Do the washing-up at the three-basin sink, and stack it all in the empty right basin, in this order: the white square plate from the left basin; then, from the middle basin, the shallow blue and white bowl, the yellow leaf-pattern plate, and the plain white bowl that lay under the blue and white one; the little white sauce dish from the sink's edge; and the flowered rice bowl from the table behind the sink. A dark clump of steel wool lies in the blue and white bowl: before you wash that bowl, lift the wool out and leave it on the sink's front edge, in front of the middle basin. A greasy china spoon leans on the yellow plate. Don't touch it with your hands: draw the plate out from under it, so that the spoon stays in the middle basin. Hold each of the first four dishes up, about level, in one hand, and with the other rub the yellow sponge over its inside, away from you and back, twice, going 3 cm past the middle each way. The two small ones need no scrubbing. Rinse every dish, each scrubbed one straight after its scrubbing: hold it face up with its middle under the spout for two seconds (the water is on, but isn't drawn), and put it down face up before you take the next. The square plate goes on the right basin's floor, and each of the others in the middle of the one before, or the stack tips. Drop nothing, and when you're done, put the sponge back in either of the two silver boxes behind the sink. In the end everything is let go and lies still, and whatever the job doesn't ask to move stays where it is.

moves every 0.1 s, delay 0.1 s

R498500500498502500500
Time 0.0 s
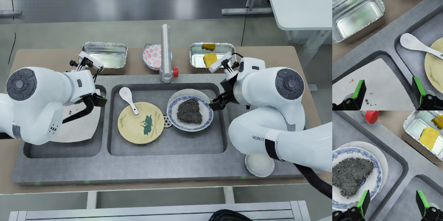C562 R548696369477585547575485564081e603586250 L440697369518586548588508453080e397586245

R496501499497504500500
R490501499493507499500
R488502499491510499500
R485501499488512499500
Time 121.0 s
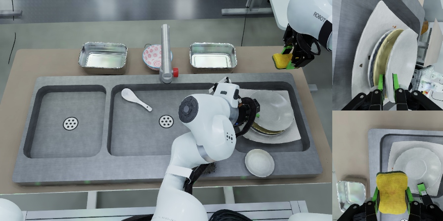C562 R597668382501600500511500401044e601586263 L579705353572563529557423527014e475643235

L498505500
L498505500
L498505500
L499504500
L500503500
L500502501
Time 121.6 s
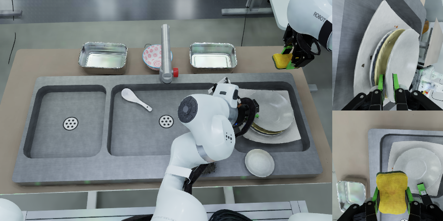C562 R597668382501600500511500401044e601586263 L578706353572563529557423528014e475643235

L500502501
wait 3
L498500500
L496499499
L491496497
L488493495
L485490492
L484491490
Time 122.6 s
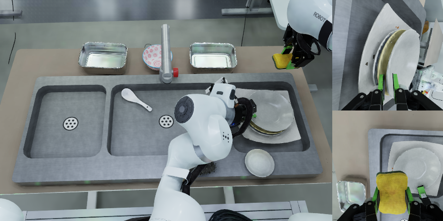C562 R597668382501600500511500401044e601586263 L575705352572563529557423528014e474641233

L482492485500501501500
L481492480
L479492474
L478493471501500501500
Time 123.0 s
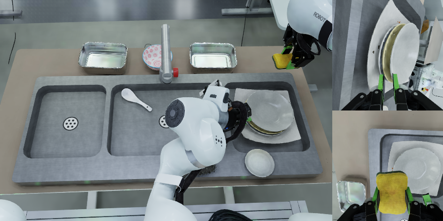C562 R597668382501600500511500401044e601586263 L569701346572564528558423527014e471635226

L478493470
L479492471
L482494471
L485496470
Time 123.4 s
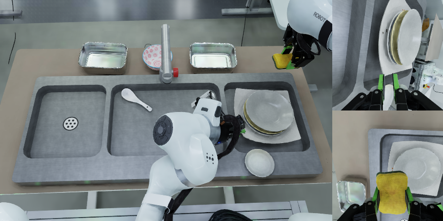C562 R597668382501600500511500401044e601586263 L562698334571564529558423526014e464629215

L493499467501500501500
L497501466
L500502467500500501505
L499503473500500501505
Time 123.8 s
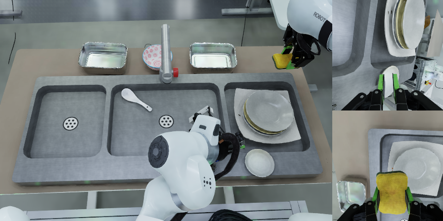C562 R597668382501600500511500401044e601586263 L560698321571564529559423525015e457627206

L499502481
L499503485
L500504487
L500505489
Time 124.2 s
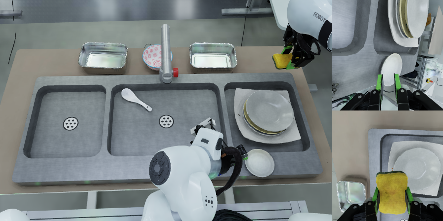C562 R597668382501600500511500401044e601586263 L561699312571564529560424525019e454627202

L500504491
L499504493
L499502495
L499502495
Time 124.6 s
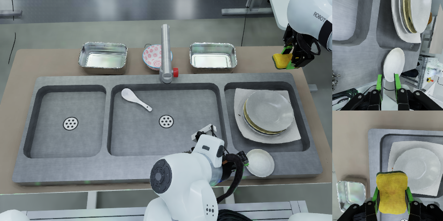C562 R597668382501600500511500401044e601586263 L561701309571565529560424525019e453627200

L500503495
L500505493
L499503495
L499501498
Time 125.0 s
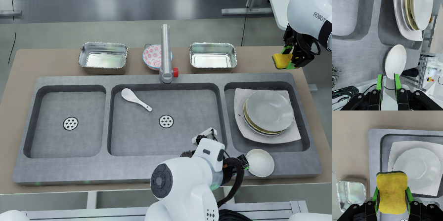C562 R597668382501600500511500401044e601586263 L562702307571565529560424525019e453628199

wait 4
L502502501
L505505502
L510510504
L514513506
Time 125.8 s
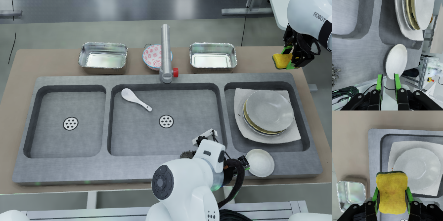C562 R597668382501600500511500401044e601586263 L563703307570565529560424525019e453629199

L515512506
L514510505
L511506503
L509504503
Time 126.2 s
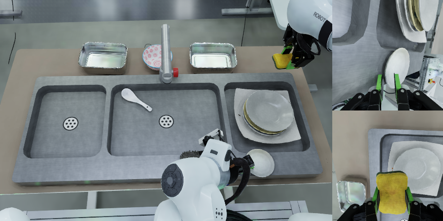C562 R597668382501600500511500401044e601586263 L568708309570565529560424525019e458633201

L506502503501500500480
L505501502501500500480
L502501501500500500483
L502500500500500500492
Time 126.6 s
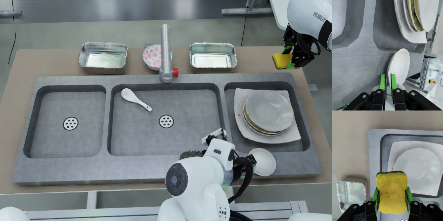C562 R597668382501600500511500401044e601586263 L570709310570565529560424524007e460635202

L501499501500500500495
L501499500500500500495
L500495500500500500495
L500490500
L499480500
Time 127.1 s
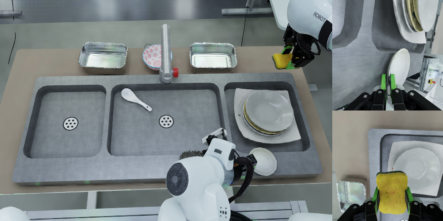C562 R597668382501600500511500401044e601586263 L570708310570564530560424524005e459635202

L498473500
L490476504
L484483507
L475494512
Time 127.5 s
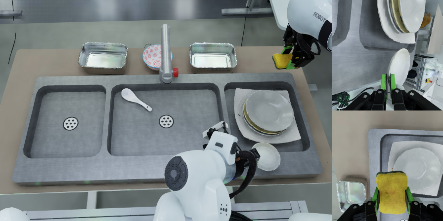C562 R597668382501600500511500401044e601586263 L568698311571564530559423525005e457629203

L472497514
L468500515
L469500515500501498495
L469500515
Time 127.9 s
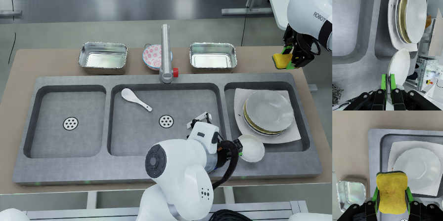C562 R597668382501600500511500401044e601586263 L556698318570565530560424525005e454625203

L469500516
L469500516
L470499515501501499495
L470500515
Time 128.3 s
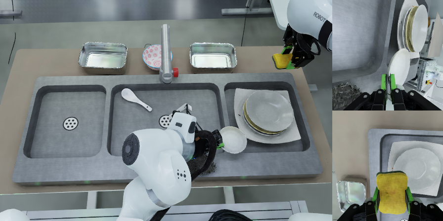C562 R597668382501600500511500401044e601586263 L543698325571564530559423524005e452621205

L470500515500500498495
L470500515
L469500516
L470500517
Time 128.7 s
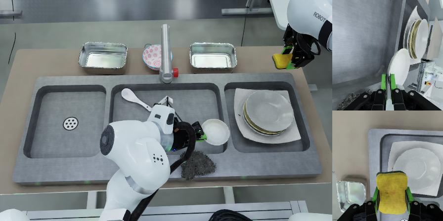C562 R597668382501600500511500401044e601586263 L531698331572562530557422524005e451618207

L470500517501501499495
L470501516
L469501516
L470500516
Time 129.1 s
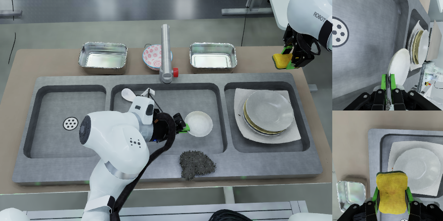C562 R597668382501600500511500401044e601586263 L518698339573561531557421523005e451615211

L470500517500501499495
L471501516
L474501514
L482500509
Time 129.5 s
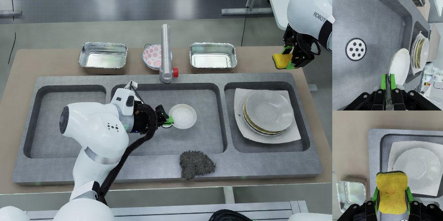C562 R597668382501600500511500401044e601586263 L505699345573561531556420523005e451613216

L487500507500500499495
L488501506
L488501506
L490500505
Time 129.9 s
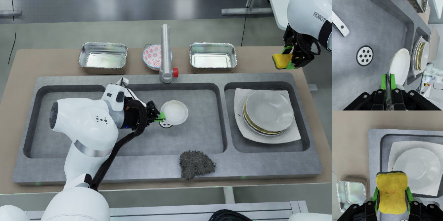C562 R597668382501600500511500401044e601586263 L499699349574560531555420523005e451611219

L493500503
L495500502
L495500503
L494500503
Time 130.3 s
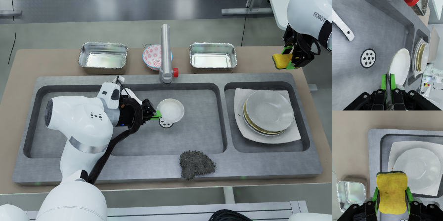C562 R597668382501600500511500401044e601586263 L496699350574560531555420523005e452610221

L493500504
L495501502
L498501501
hold
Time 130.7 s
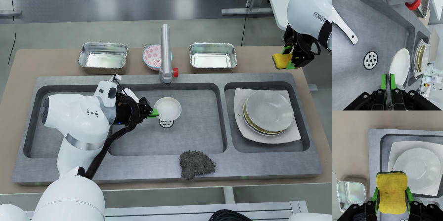C562 R597668382501600500511500401044e601586263 L494699351574560531555420523005e452610223

hold
hold
hold
hold
hold
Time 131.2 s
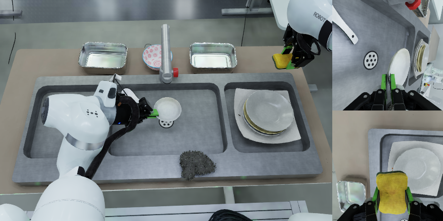C562 R597668382501600500511500401044e601586263 L494699351574560531555420523005e452610223

hold
hold
hold
hold
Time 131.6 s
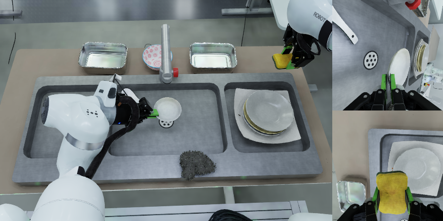C562 R597668382501600500511500401044e601586263 L494699351574560531555420523005e452610223

hold
hold
hold
hold
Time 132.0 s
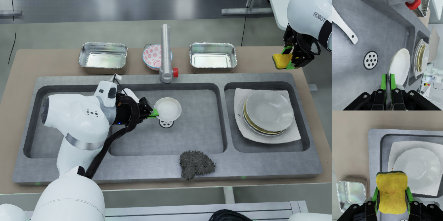C562 R597668382501600500511500401044e601586263 L494699351574560531555420523005e452610223

hold
hold
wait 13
L504499497
L508499494
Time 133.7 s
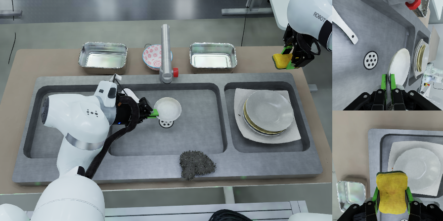C562 R597668382501600500511500401044e601586263 L494699351574560531555420523005e451610223

L517498487
L523498483500499501495
L528497480
L529497480499498502495
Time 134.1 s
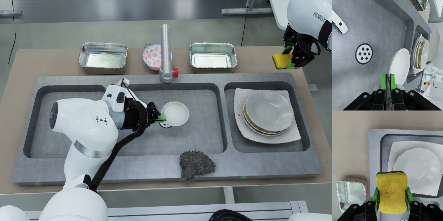C562 R597668382501600500511500401044e601586263 L502698346574561530556420523005e450611218

L528497480
L527497481500499502495
L528497481
L528497483499498501495
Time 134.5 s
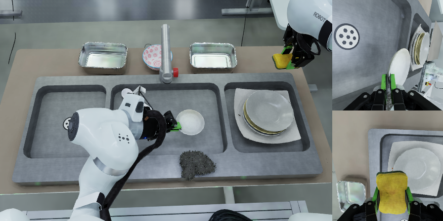C562 R597668382501600500511500401044e601586263 L514697338572562530558422524005e449614210

L531498488499498501495
L531499494
L534499500499499502495
L534500504
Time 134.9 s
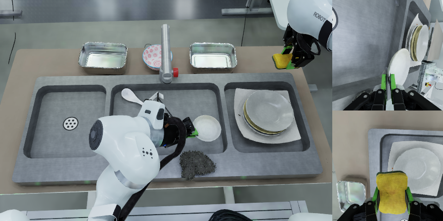C562 R597668382501600500511500401044e601586263 L527696333571564531558423526005e450617207

L535499505499499502495
L534501503500499502495
L534501503500499503495
L535500503
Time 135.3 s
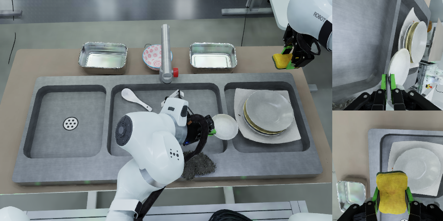C562 R597668382501600500511500401044e601586263 L541696334569566530560425527005e455621211

L533501509499499502495
L532501513
L531502517499498502495
L531502518
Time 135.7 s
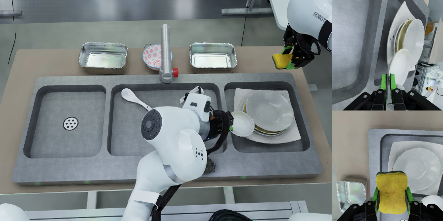C562 R597668382501600500511500401044e601586263 L555696338568567530561426528005e462626216

L530502519499499502495
L530501520499499502495
L530501520
L531502519500499502495
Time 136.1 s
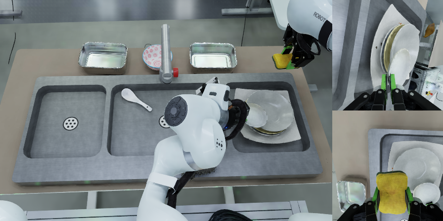C562 R597668382501600500511500401044e601586263 L567696346566569531562427530005e469632225

L531506517499499502495
L528507515
L518506510499500502495
L512509505
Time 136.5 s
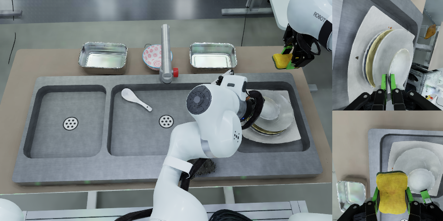C562 R597668382501600500511500401044e601586263 L578697353564570530563429531005e474640235

L511511501
L512513503
L508510504
L505508502
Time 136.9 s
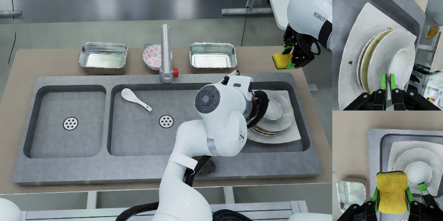C562 R597668382501600500511500401044e601586263 L582701355563571530564430531005e476644238

L502508500
L502510500500499501495
L502509501
L502508500
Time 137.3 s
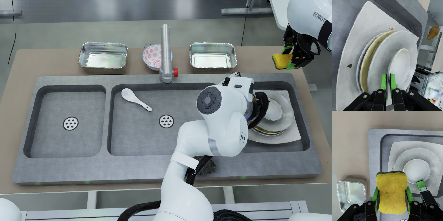C562 R597668382501600500511500401044e601586263 L583703355563571530564430531005e476645240

L501508500
L500507500
L500505500
L500503499499500503514
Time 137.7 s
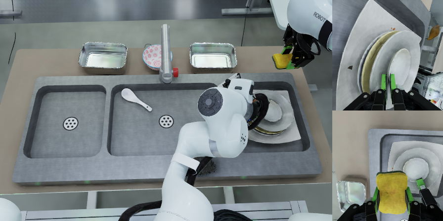C562 R597668382501600500511500401044e601586263 L584705355563572531564430531005e477647240

L500503499497500505511
L499503500496500507510
L499503501497500508500
L499504500498499505500
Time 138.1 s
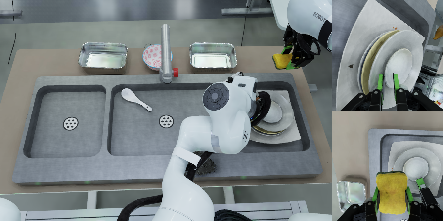C562 R597668382501600500511500401044e601586263 L583705355558576528569436533016e477647242

L501504499
L499505500
L499504499
L499503499
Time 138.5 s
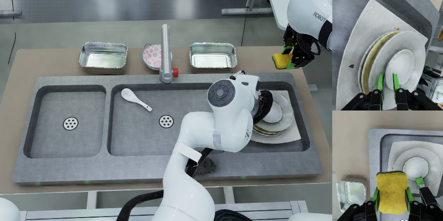C562 R597668382501600500511500401044e601586263 L584706355556578527570438535015e477647243

L499503499
L499503499
L499503499
L499503499
L499502499
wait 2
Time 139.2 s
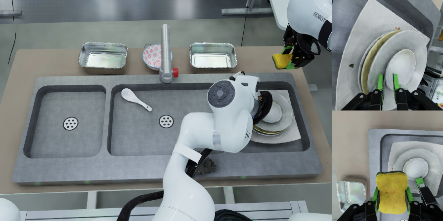C562 R597668382501600500511500401044e601586263 L583706355556578527570438535015e477647243

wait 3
L499499499
L498496499
L496491497
L494488496
L488488493
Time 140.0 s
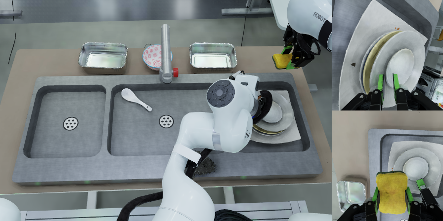C562 R597668382501600500511500401044e601586263 L583704355556578527570438535015e477646241

L483489491
L477493486501500499500
L473495482
L470497480501500498500
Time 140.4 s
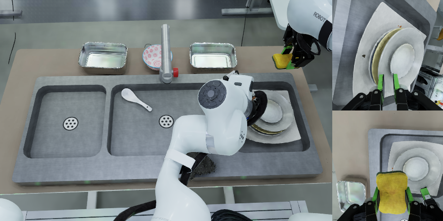C562 R597668382501600500511500401044e601586263 L576700350556578528570437535015e474641234

L470496480
L470496481501501498504
L470497480501501498500
L470497480501500498505
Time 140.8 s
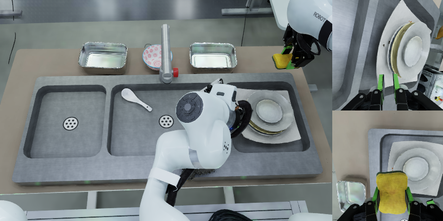C562 R597668382501600500511500401044e601586263 L564699342558576528569435534017e469634222

L470497479501500498500
L469497483
L468499486501500498500
L467500492
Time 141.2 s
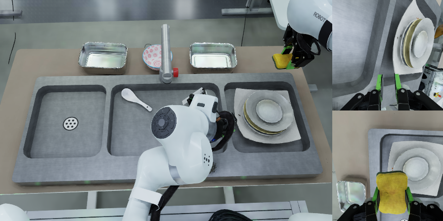C562 R597668382501600500511500401044e601586263 L551698335560574530567433533020e462628212

L466501495501500498500
L465501498501500498500
L465501498
L466501497501501498505
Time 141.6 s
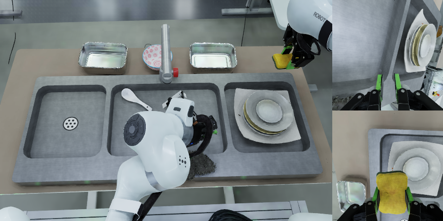C562 R597668382501600500511500401044e601586263 L537698333561572531565431532020e455623207

L466501497501501498505
L466502499
L466502499500501499500
L468501505
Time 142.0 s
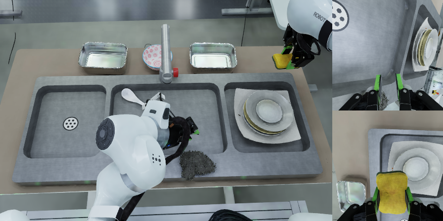C562 R597668382501600500511500401044e601586263 L523698333563571532563429531026e450620204

L468501509499500501500
L470501514498499502500
L471501515498500503500
L471501517498500503500
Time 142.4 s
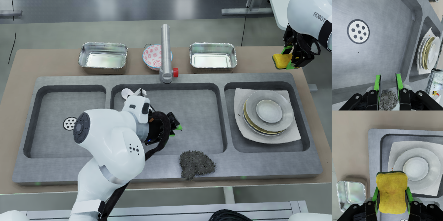C562 R597668382501600500511500401044e601586263 L509698337562571532564430533026e448617206

L471501517498500504500
L471501517498500504500
L470502516498499504500
L471502517498499503500
